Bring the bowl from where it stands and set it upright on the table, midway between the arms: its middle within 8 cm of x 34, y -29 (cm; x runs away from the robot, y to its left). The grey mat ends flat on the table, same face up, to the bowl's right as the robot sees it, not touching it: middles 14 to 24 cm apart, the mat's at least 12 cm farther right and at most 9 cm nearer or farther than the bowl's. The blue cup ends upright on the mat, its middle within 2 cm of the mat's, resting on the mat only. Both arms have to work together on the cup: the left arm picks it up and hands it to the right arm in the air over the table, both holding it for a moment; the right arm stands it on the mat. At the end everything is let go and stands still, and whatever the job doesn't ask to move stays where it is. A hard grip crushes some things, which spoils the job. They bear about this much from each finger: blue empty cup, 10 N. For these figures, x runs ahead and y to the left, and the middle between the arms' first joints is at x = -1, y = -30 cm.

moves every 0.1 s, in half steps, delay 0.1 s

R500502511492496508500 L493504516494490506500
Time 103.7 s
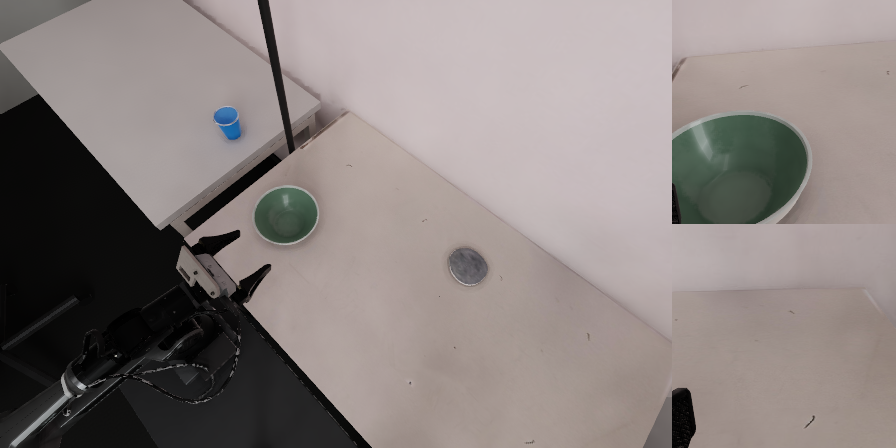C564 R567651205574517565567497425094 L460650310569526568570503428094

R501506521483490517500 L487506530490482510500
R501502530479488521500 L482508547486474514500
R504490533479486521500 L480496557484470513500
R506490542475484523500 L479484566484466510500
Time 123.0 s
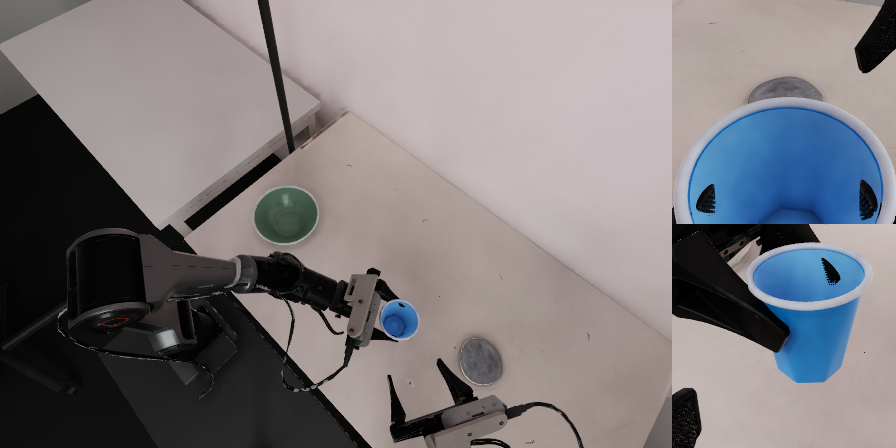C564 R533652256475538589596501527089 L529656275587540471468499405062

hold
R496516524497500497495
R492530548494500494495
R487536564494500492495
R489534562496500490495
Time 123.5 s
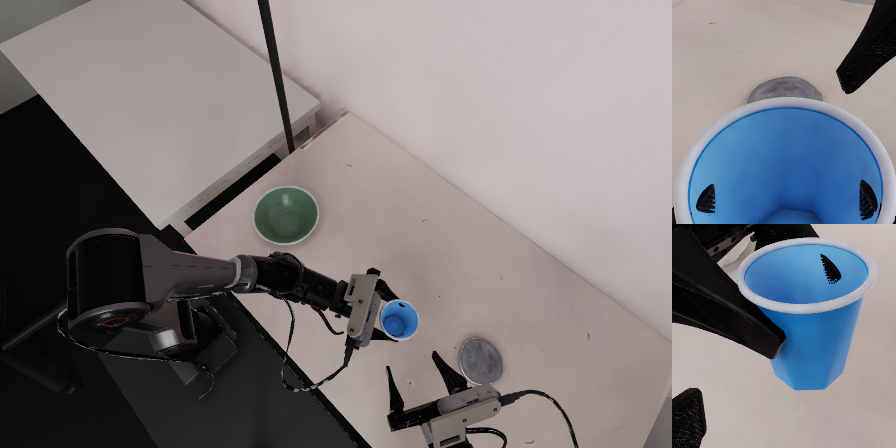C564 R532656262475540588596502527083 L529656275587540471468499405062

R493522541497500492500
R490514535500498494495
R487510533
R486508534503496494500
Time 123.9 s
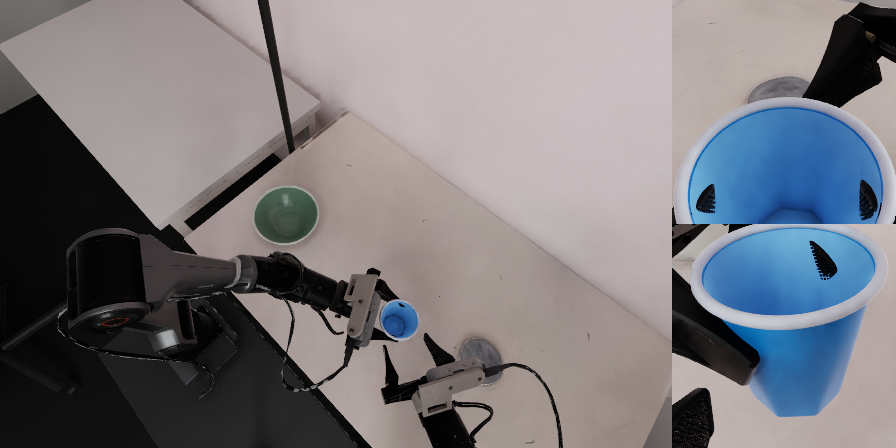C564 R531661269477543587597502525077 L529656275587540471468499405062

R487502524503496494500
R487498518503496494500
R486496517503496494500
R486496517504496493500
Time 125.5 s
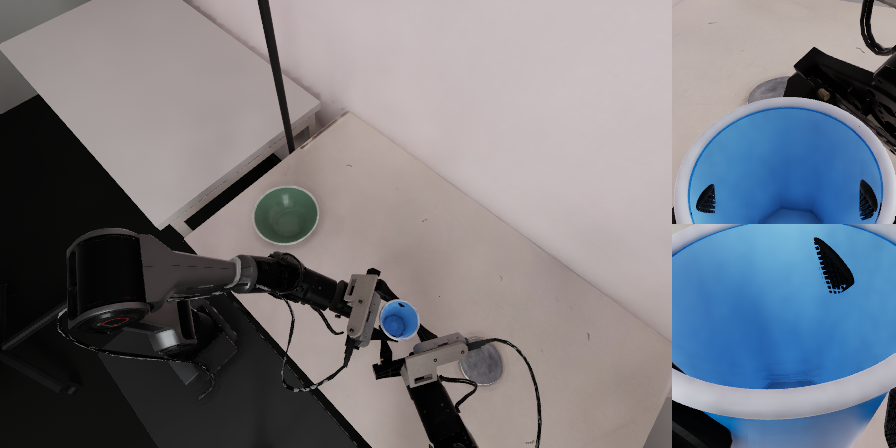C564 R529665277477543587597500526063 L529656275587540471468499405062

R500492500501498499495
R500496500501498499495
R501498501500500500495
R501498501501502501495
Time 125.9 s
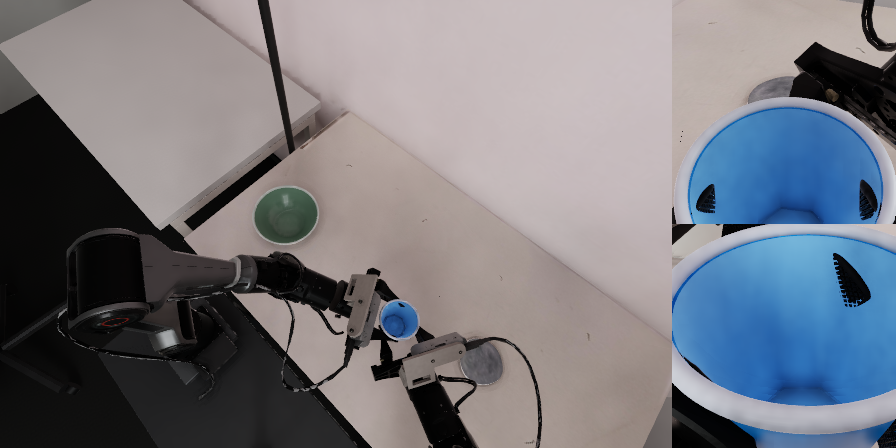C564 R528664277476543587596498528056 L529656275587540471468499405062

R503500500501502501495
R504500501501502501495
R503498500500502503495
R501498501500502503495
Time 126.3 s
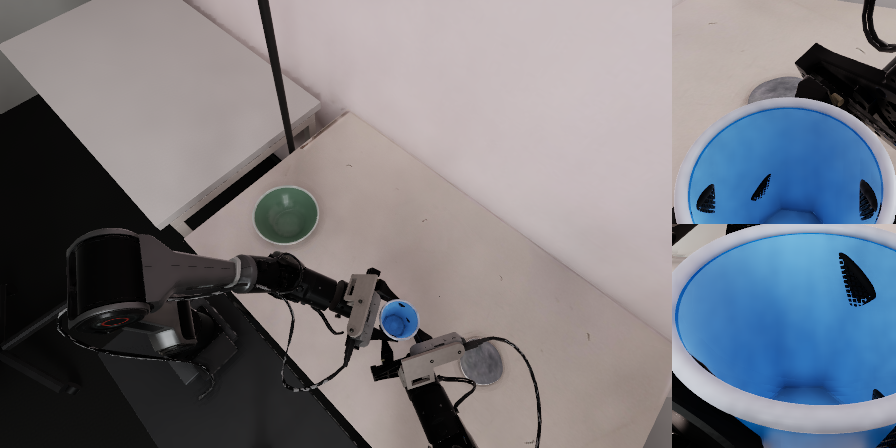C564 R528664277476543587596497528052 L529656275587540471468499405062

R501498501500502503495
R501500501500502503495
R501498501500502503509
hold
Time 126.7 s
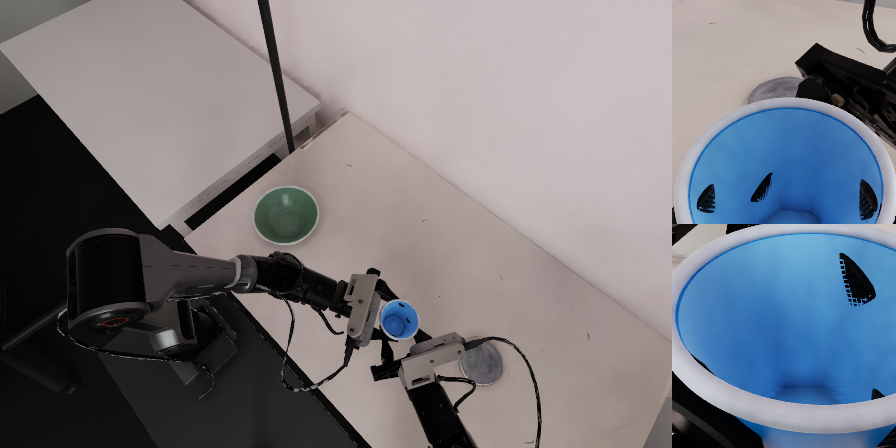C564 R528664277476543587596497528052 L529656275587540471468499405062

hold
hold
L499500499500500500514
L500500500500500500509
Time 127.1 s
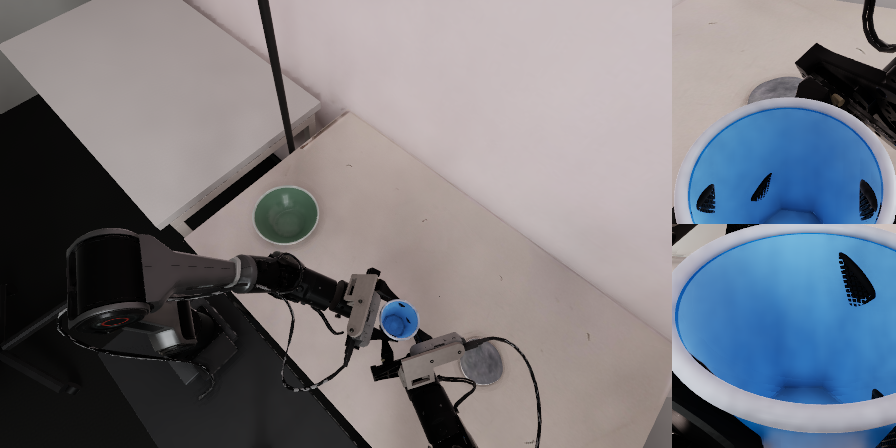C564 R528664276476543587596498528052 L529656276587540471469499405067

hold
L499500493
L499502493
L499502493
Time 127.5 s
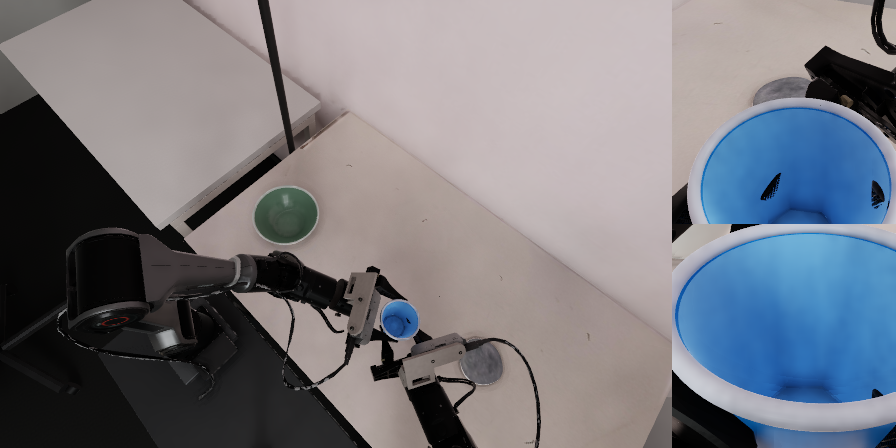C564 R528664276476543587596500527052 L529656276587540472469499405071

L499502493
L472490503
L446480511
L451482513
L445484521499496501507
R500508494 L441474534497490500507
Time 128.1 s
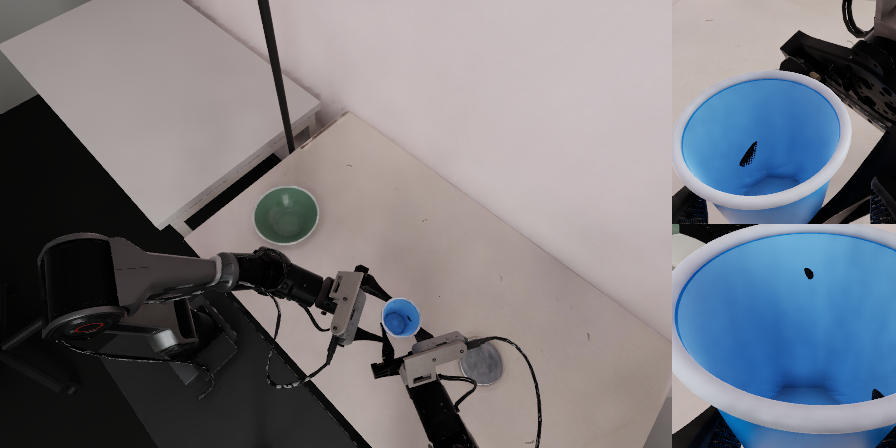C564 R528663278476541588596499526052 L521654276586542469466501406074

R499508493 L441472540496486499500
R527514484499510499500 L445482544497476500500
R555518476499522499500 L449492548500466500500
R557518477500522500500 L462498547499466501500
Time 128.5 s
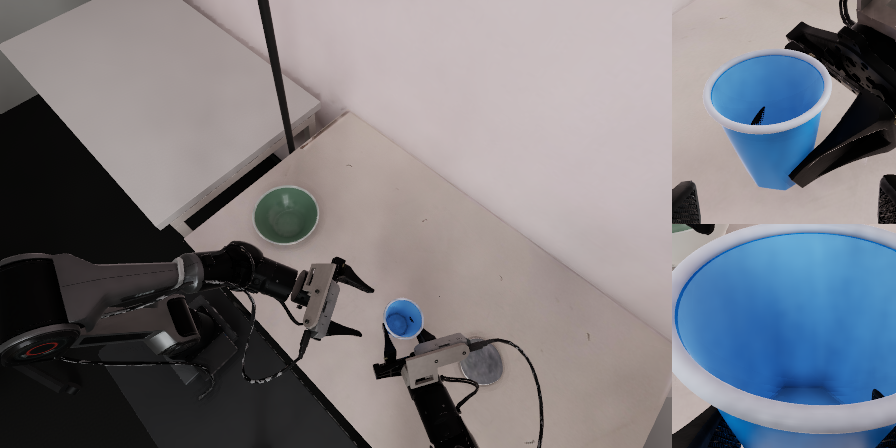C564 R532664276481541589598499522052 L511650279588541476472503404077

R562516477500526500500 L468506555499460501500
R569516476501530501500 L468506561497456503500
R568518474500530500500 L468508561497456503500
R572518473500532500500 L463510562497456503500
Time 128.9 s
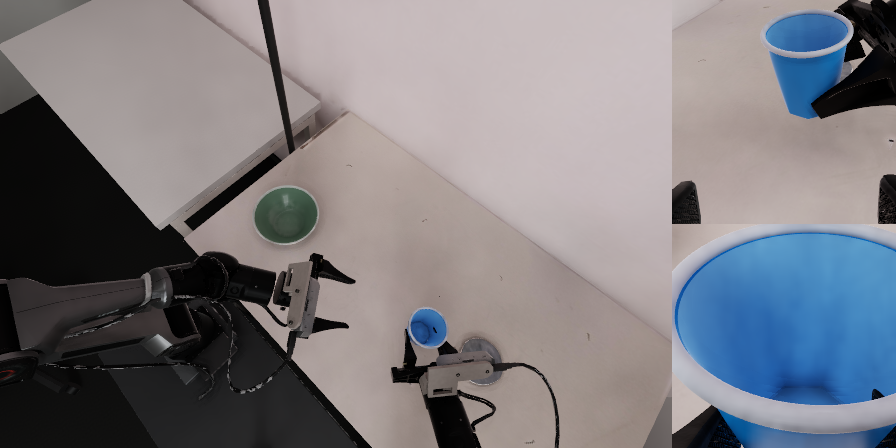C564 R544666273496541591600500504052 L505650285591541492489505401077

R576518472500534500500 L459512558497456503500
R568516474500530500500 L463512554496460504500
R569518473501530499500 L459514555494460506500
R572522473500532500500 L455516557492458506500
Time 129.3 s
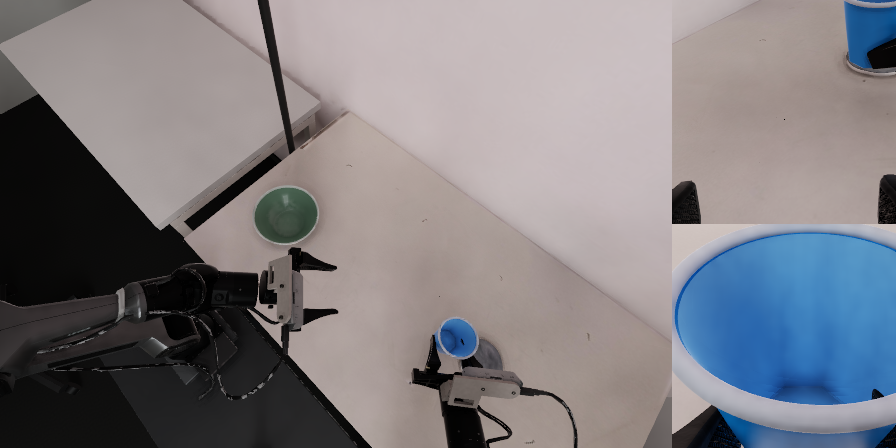C564 R556667269514539591599501484052 L498650291591541510508507401077

R562524474500528500500 L459516550492462506500
R565526474500530500500 L455518551489460506500
R569528473499532499500 L451518555489458506500
R557524477499524499500 L458518548489464506500
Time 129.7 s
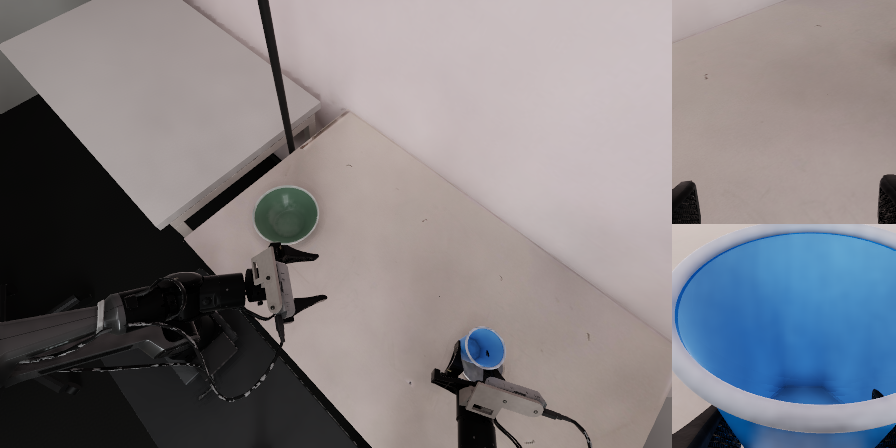C564 R569670265532538587594501465052 L491651298587541526527504404077

R545536480496520499500 L453520547486464509500
R537548483496518499500 L448518550483460509500
R523558489496510499500 L441520554477454509500
R507558493 L438524557475452509500
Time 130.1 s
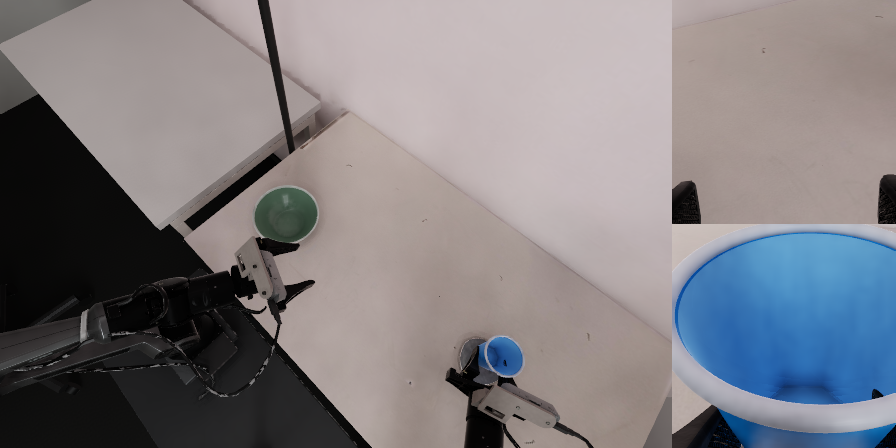C564 R577676262543539581588501453052 L483652304580545540545498411077

R496550496 L439522555472450509500
R490542499 L441518554472450509500
R490528499 L445512552472452509500
R489516500 L448508550472454509500
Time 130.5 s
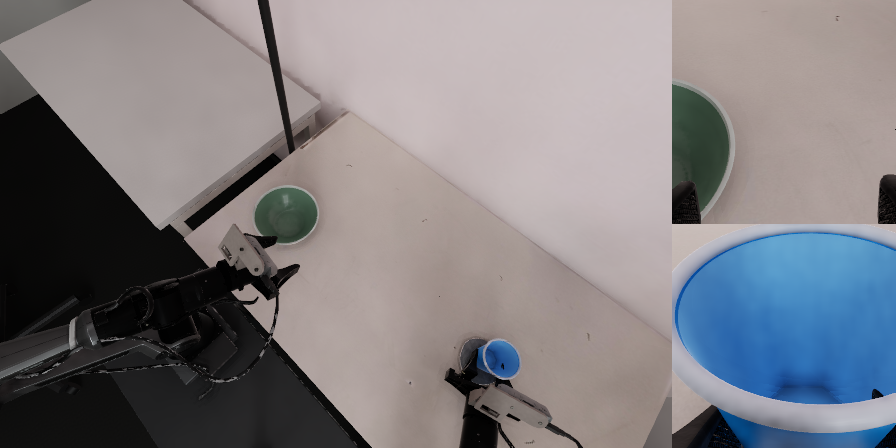C564 R578682262544539581588501452052 L473655311567553552567487427077

R490510499 L451508547470456510500
R489508500 L452508542470458510500
R489508500 L455508540470460510500
R487508499499494499500 L458510537469460511500
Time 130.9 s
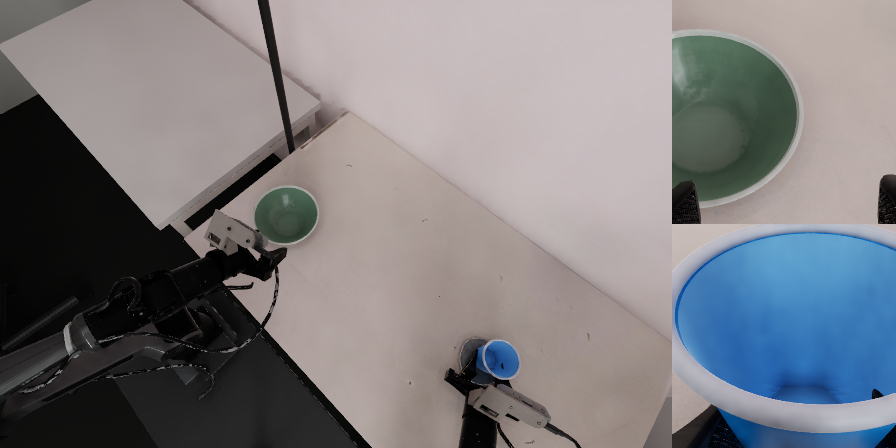C564 R578682262545538581587501451052 L465655316553562557582477448077

R489506500 L460512537467460510500
R489506500 L459512538466460509500
R492506500 L460512537465460507500
R496506499 L460512534465460507500
